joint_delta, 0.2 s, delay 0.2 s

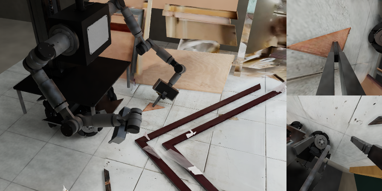R joints 132 -79 -100 -64 42 135 4, 258 -256 173, -54 28 -79, 12 -91 -40, 91. L joints -119 -86 124 -43 -52 90 52, 319 251 18, -48 -38 -79, -76 -27 59, 0. Camera 781 -1243 1166, -28 78 -56, 94 34 0

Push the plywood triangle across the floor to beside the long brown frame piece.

R500500500500500500500501 L503546489489489528529500
